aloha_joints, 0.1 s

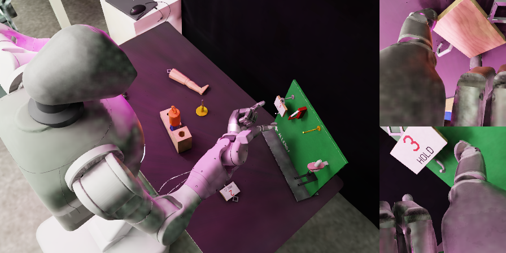R joints 20 -17 78 80 70 -17 -13, 605 -234 201, 87 -33 35, -35 -94 -1, 83, tips -61 -49 201, -59 -149 199, -26 -78 97, -6 -81 91, 13 -87 80. L joints 152 -103 -101 103 -135 -12 20, 262 332 14, -4 -7 -100, 89 -45 0, 63, tips -57 63 195, -59 140 196, -28 80 95, -8 83 91, 11 89 81. Camera -20 -527 1156, 33 39 -86, 77 -64 0
[2.660, -1.801, -1.764, 1.789, -2.364, -0.214, 0.353, 0.66, -0.057, 0.063, 0.195, -0.059, 0.140, 0.196, -0.028, 0.080, 0.095, -0.008, 0.083, 0.091, 0.011, 0.089, 0.081, 0.341, -0.297, 1.366, 1.402, 1.224, -0.293, -0.235, 0.89, -0.061, -0.049, 0.201, -0.059, -0.149, 0.199, -0.026, -0.078, 0.097, -0.006, -0.081, 0.091, 0.013, -0.087, 0.080]

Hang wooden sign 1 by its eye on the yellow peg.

[2.646, -1.779, -1.760, 1.796, -2.346, -0.225, 0.344, 0.21, -0.057, 0.063, 0.195, -0.059, 0.140, 0.196, -0.028, 0.080, 0.095, -0.008, 0.083, 0.091, 0.011, 0.089, 0.081, 0.341, -0.297, 1.366, 1.402, 1.224, -0.293, -0.235, 0.91, -0.061, -0.049, 0.201, -0.059, -0.149, 0.199, -0.026, -0.078, 0.097, -0.006, -0.081, 0.091, 0.013, -0.087, 0.080]
